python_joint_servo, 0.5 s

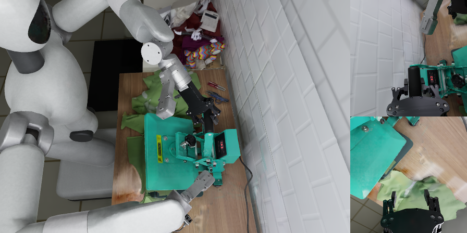R joints 133 71 -136 -86 35 56 71, 421 -433 253, 11 10 -99, 66 -75 0, 65. L joints -117 3 99 -71 -58 34 -24, 530 -212 452, 53 -60 -59, -73 3 -69, 29. Camera 401 -495 1054, 4 45 -89, 100 -9 0
right.servo_j([2.320, 1.232, -2.369, -1.509, 0.609, 0.982, 1.232])
right.gripper.move(0.065)
left.servo_j([-2.050, 0.047, 1.731, -1.247, -1.021, 0.598, -0.417])
left.gripper.move(0.029)

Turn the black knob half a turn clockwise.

right.gripper.move(0.066)
left.servo_j([-2.052, 0.047, 1.732, -1.234, -1.010, 0.601, -0.415])
left.gripper.move(0.058)
